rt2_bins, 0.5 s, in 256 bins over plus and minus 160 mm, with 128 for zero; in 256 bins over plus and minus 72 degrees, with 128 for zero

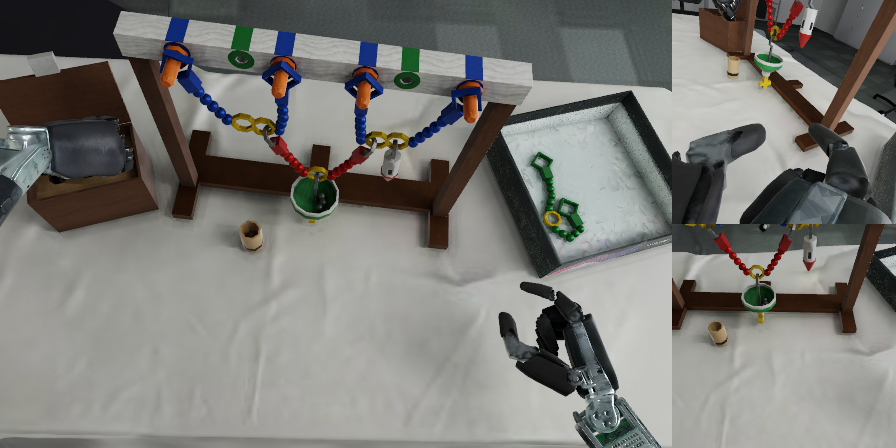R 323 -263 147, 66 72 -21, 75 -61 25, 37, tips 9 13 127, 9 78 144, -2 35 87, -18 32 83, -36 29 82. L 541 272 94, 46 -4 -89, 4 -100 7, 13, tips -8 17 126, -4 61 143, 4 33 85, 21 31 80, 37 31 78. Camera 154 1 757, 40 -7 -91, -1 -100 7

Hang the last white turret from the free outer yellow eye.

0 128 128 128 128 128 128 150 128 128 128 128 129 128 128 128 128 128 128 128 128 128 128 128 128 125 128 128 128 224 128 128 128 128 128 128 128 128 128 128 128 128 128 128 128
